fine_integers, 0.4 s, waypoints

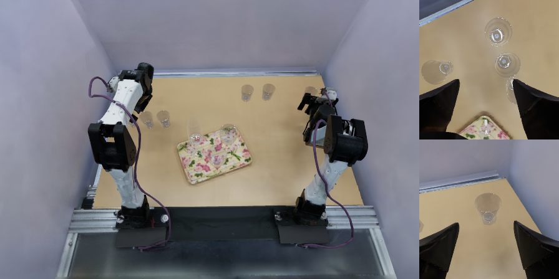R 493 -437 121, 97 -26 -4, -26 -97 0, 83. L 400 345 178, 20 58 -79, 93 -36 -3, 83. Camera -160 35 948, 48 1 -88, -1 -100 -1
49256,-43700,12126,21207,-2815,20462,8264,39996,34504,17775,-21922,-14866,-7373,8313

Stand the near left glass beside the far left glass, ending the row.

49259,-43694,12113,21214,-2820,20453,8332,26726,34790,15317,-23666,-11711,-9939,8340
